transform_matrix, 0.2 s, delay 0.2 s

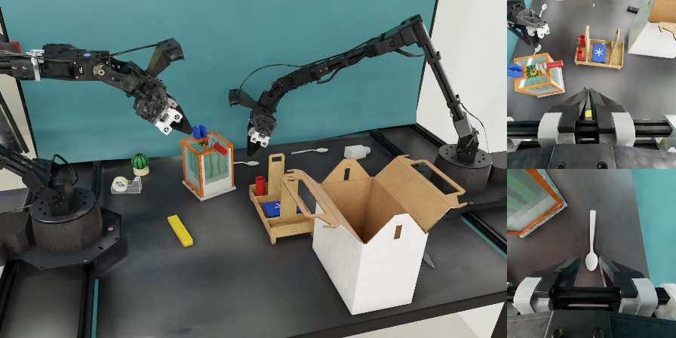R 282 13 51, 10 40 -91, 97 -24 0, 28. L 22 204 253, 11 -70 -71, -99 -15 0, 0. Camera -811 277 627, 84 -21 -49, -24 -97 0
right matrix: 0.220 0.971 0.098 0.282 0.882 -0.241 0.405 0.013 0.416 -0.003 -0.909 0.051; gripper: 0.028
left matrix: 0.108 -0.988 0.108 0.022 -0.698 -0.153 -0.699 0.204 0.708 0.001 -0.707 0.253; gripper: 0.000

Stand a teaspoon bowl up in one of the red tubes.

right matrix: 0.219 0.971 0.098 0.286 0.882 -0.240 0.405 0.023 0.417 -0.002 -0.909 0.032; gripper: 0.030
left matrix: 0.109 -0.988 0.106 0.022 -0.698 -0.153 -0.699 0.204 0.707 0.002 -0.707 0.253
